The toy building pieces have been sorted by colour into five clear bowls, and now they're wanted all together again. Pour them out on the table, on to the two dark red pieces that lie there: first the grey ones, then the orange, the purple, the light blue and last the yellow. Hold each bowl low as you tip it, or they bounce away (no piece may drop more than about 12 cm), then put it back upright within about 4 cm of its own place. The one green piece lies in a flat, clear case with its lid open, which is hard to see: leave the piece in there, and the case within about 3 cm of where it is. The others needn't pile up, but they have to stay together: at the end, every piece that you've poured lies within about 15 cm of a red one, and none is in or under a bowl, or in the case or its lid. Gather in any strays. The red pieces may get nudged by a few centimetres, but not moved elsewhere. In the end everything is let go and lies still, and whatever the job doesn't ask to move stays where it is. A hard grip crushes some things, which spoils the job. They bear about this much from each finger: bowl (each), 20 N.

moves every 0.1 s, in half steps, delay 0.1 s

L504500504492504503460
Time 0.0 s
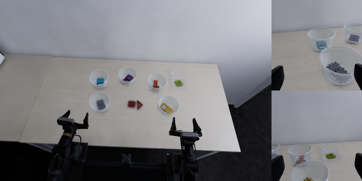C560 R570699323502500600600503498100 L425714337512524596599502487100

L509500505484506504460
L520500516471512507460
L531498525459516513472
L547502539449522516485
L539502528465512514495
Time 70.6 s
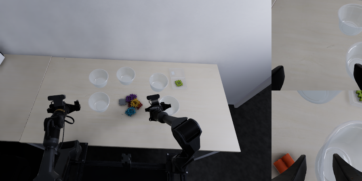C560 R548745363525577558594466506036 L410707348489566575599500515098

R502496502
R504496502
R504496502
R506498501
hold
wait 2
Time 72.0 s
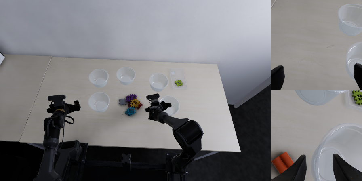C560 R548740363527577558592462507036 L410707348489566575599500515098

R542388463505506522500
R572404445505510530500
R595422431508512531500
R602440422512516531540
R598448420516516530540
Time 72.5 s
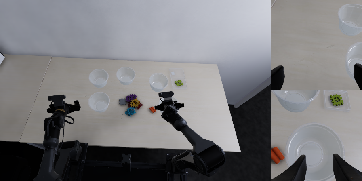C560 R564718351520578560597478497051 L410707348489566575599500515098

R590452423523518528540
R584454424527520525529
R569458432529520521516
R558462441530520515500
R536470462525514509500
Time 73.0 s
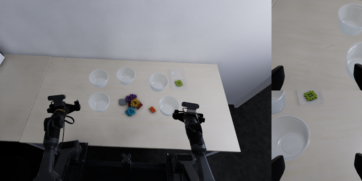C560 R582711334518573566598495479099 L410707348489566575599500515098

R522474479521510506500
R509478495514506502500
R504482504512502501500
R501484506510502501500
R501484506510502501500
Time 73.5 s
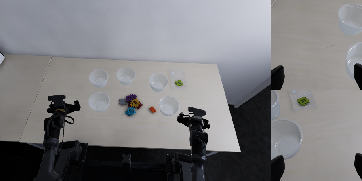C560 R585710331520569569597498475099 L410707348489566575599500515098

R501484506510502501500
R501484508510502501500
R499488506508502501500
R500492504
R500496502
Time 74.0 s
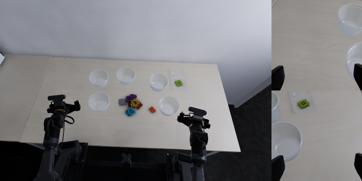C560 R585708331520567571597499474099 L410707348489566575599500515098

hold
hold
hold
hold
hold
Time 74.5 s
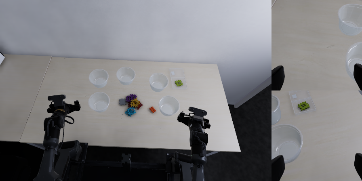C560 R585708332520566572596499474099 L410707348489566575599500515098

hold
hold
hold
hold
hold
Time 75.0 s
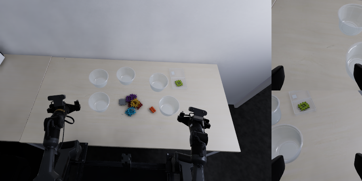C560 R585708332520566572596499474099 L410707348489566575599500515098

hold
hold
hold
hold
hold
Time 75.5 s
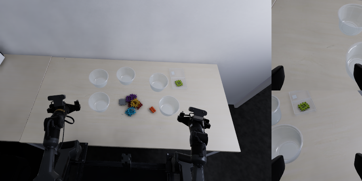C560 R585707332520566572596499474099 L410707348489566575599500515098

done
